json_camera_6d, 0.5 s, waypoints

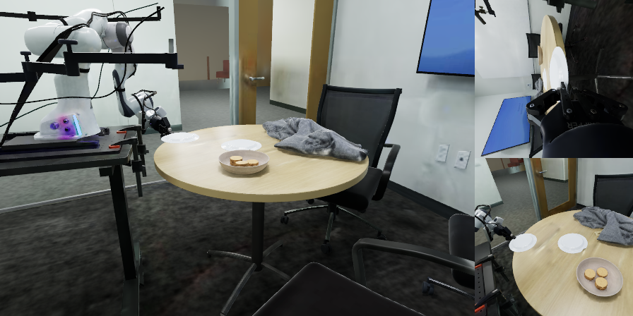R -346 -126 1567, 67 46 -58, -17 85 49, 9. Camera 415, 0 -94 -34
{"arm": {"position": [-0.346, -0.126, 1.567], "rotation": [-0.720, 0.234, -0.653, -0.169, 0.854, 0.492], "gripper": 0.009}}

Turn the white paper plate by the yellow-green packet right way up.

{"arm": {"position": [-0.336, -0.194, 1.521], "rotation": [-0.725, 0.234, -0.647, -0.173, 0.848, 0.500], "gripper": 0.000}}
